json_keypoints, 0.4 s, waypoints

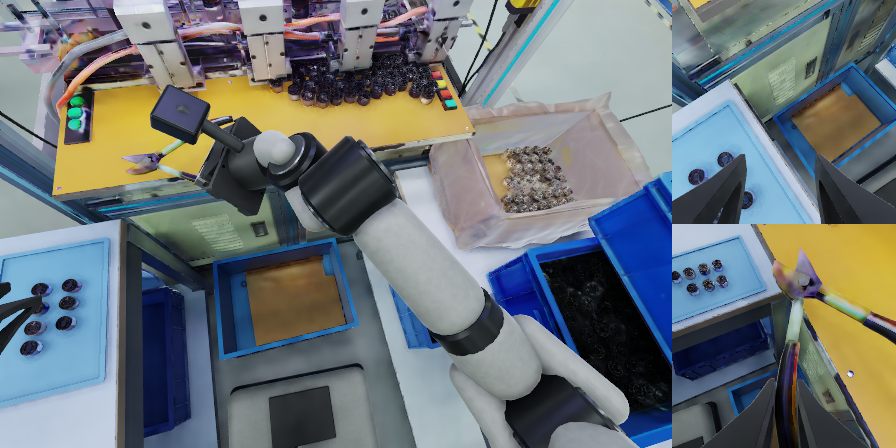R 505 65 280, 28 72 -64, 94 -35 0, 13. L 392 311 225, 61 -32 -72, -51 -86 -6, 41. Camera 268 -40 652, 37 -14 -92, -16 -98 9
{"right": {"points": [471.6, -22.1, 356.6, 489.2, 70.4, 280.3, 520.0, 58.7, 280.5]}, "left": {"points": [318.6, 349.0, 311.7, 376.6, 284.8, 223.1, 407.7, 337.1, 226.6]}}

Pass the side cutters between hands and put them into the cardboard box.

{"right": {"points": [446.3, -23.0, 361.2, 474.4, 66.4, 285.6, 492.7, 58.4, 285.6]}, "left": {"points": [350.3, 320.4, 362.4, 398.4, 253.1, 270.3, 435.4, 301.1, 274.6]}}
